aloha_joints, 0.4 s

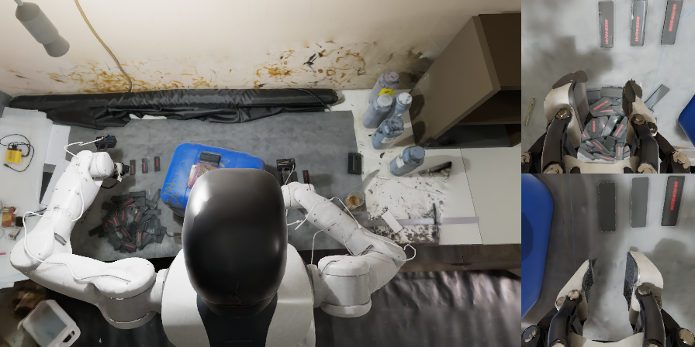R joints -67 -47 43 -117 -56 49 74, 355 -174 94, 37 3 -93, 7 -100 0, 33. L joints 40 -23 -29 -80 8 13 -55, 442 473 122, 26 2 -97, 8 -100 0, 34. Camera 11 -43 1351, 31 -2 -95, -3 -100 1
[0.705, -0.404, -0.506, -1.400, 0.136, 0.229, -0.952, 0.28, -1.171, -0.822, 0.750, -2.039, -0.972, 0.849, 1.288, 0.28]

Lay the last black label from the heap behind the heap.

[0.712, -0.367, -0.512, -1.455, 0.122, 0.245, -0.961, 0.28, -1.171, -0.822, 0.750, -2.039, -0.972, 0.849, 1.288, 0.28]
